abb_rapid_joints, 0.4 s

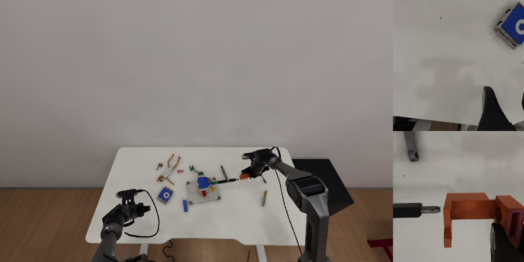R joints 12 123 -86 0 52 2, 415 -212 126, 4 1 -100, 17 -99 -1, 14. L joints 23 67 -23 -22 28 30, 218 357 183, 39 -2 -92, 15 -99 8, 30. Camera -49 76 1019, 67 2 -75, 1 -100 -2
T_ROB_R: MoveAbsJ [12.2,122.5,-85.6,0.4,51.6,1.6], vmax, fine, tool0;
T_ROB_R: g_MoveTo 13.8;
T_ROB_L: MoveAbsJ [22.6,67.1,-22.9,-22.4,27.9,30.1], vmax, fine, tool0;
T_ROB_L: g_MoveTo 29.8;

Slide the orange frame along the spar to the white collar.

T_ROB_R: MoveAbsJ [12.1,123.0,-85.7,1.0,52.7,1.2], vmax, fine, tool0;
T_ROB_R: g_MoveTo 0.0;
T_ROB_L: MoveAbsJ [22.5,67.0,-22.9,-21.5,26.6,29.4], vmax, fine, tool0;
T_ROB_L: g_MoveTo 30.1;
